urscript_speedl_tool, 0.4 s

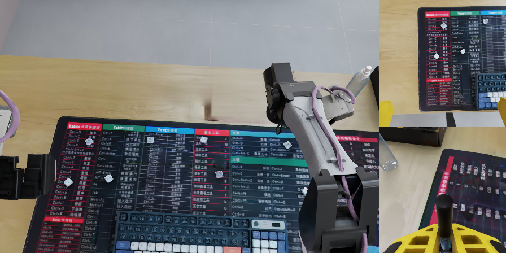R 333 742 402, 76 63 14, 18 0 -98, 9. L -279 539 212, 5 88 47, 100 -2 -5, 94. Camera 852, 1 88 47, 100 -1 0

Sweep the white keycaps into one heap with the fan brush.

speedl(in_tool([0.001, 0.000, 0.001, 0.00, 0.00, 0.00]), a=5) # right
rq_move(255) # right
speedl(in_tool([0.000, 0.000, 0.000, 0.00, 0.00, 0.00]), a=5) # left
rq_move(0) # left
